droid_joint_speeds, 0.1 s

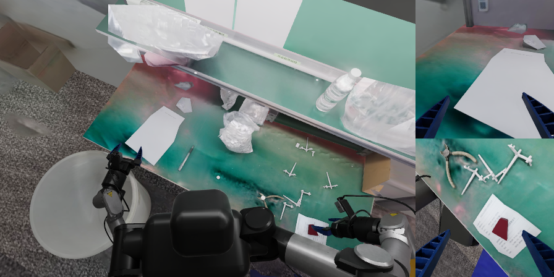R joints 121 -76 -64 -91 22 -72 6, 12 -528 137, 15 38 -91, 19 -92 -36, 102. L joints 9 12 28 -119 -114 -50 -43, 434 321 75, 92 -26 -28, -26 -97 3, 102. Camera 57 -42 1172, 34 -2 -94, -7 -100 0

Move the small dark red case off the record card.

[0.38, -0.18, 0.05, 0.24, -0.27, -0.08, -0.29, 0.00, 0.00, 0.00, 0.00, 0.00, 0.00, 0.00, 0.00, 0.00]
